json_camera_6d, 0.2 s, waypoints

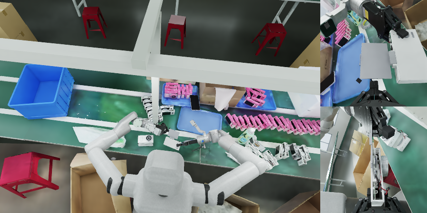R 134 272 1240, -94 27 21, 23 4 97, 22. L 61 180 1286, 88 30 37, -34 94 3, 0. Camera 1350, 2 -55 -84
{"right": {"position": [0.134, 0.272, 1.240], "rotation": [-0.251, -0.963, 0.102, 0.228, 0.044, 0.973], "gripper": 0.022}, "left": {"position": [0.061, 0.180, 1.286], "rotation": [0.342, 0.157, -0.926, -0.336, 0.941, 0.035], "gripper": 0.000}}

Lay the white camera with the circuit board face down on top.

{"right": {"position": [0.134, 0.272, 1.240], "rotation": [-0.252, -0.962, 0.102, 0.228, 0.044, 0.973], "gripper": 0.000}, "left": {"position": [0.077, 0.176, 1.260], "rotation": [0.341, 0.158, -0.927, -0.338, 0.940, 0.036], "gripper": 0.015}}
